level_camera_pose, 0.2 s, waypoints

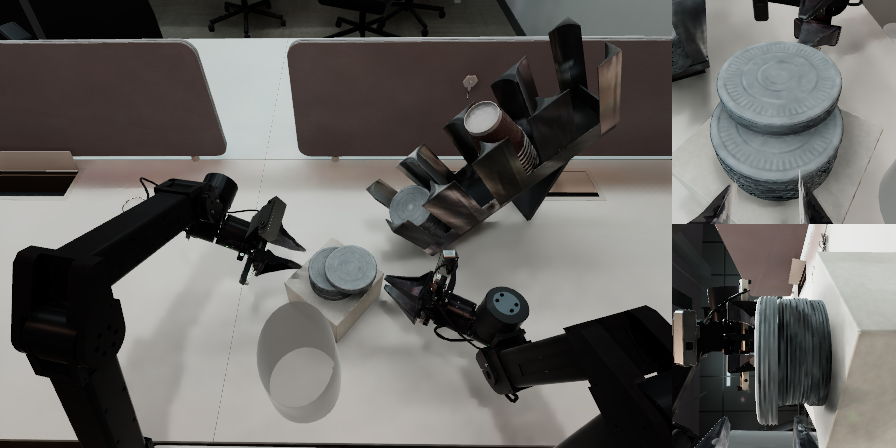R 92 596 316, -88 2 48, 2 100 0, 32. L -80 586 371, 90 42 -14, -15 0 -99, 35. Camera 733, -1 80 61, 100 1 0
R523649329412502548502600500032 L480646343590542486485500401035

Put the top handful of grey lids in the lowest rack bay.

R514649333412503548503600500028 L480646343590541487485500401034
